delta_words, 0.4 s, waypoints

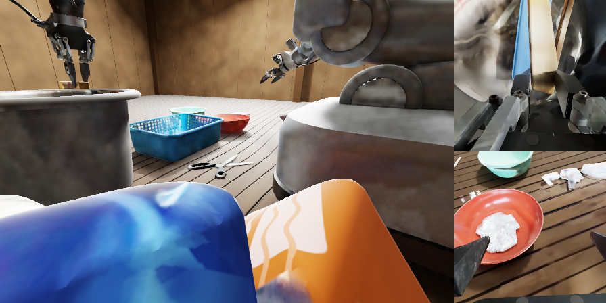R 214 38 1211, -56 58 59, 73 1 69, 101. L -380 18 559, -14 99 10, 46 -2 89, 23. Camera 330, 0 35 94, 100 0 0

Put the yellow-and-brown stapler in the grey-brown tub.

R right 0 tipaway 0 L left 81 down 43 near 78 tipnear 1 ccw 7 tipleft 1 close 23
